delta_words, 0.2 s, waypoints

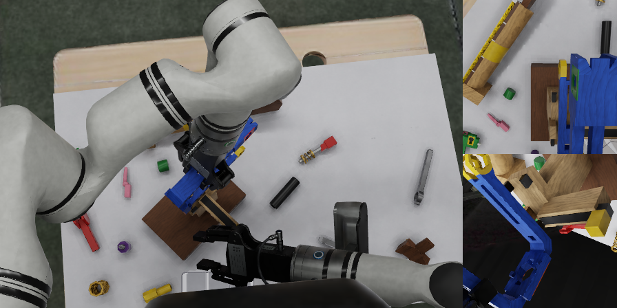R -35 746 5, -88 46 15, 10 47 -87, 38. L -47 727 113, -19 96 -19, 73 1 -69, 26. Camera 1018, 0 98 19, 100 0 0

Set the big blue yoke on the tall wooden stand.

R right 0 tipaway 0 open 1 L down 4 tipaway 0 close 26
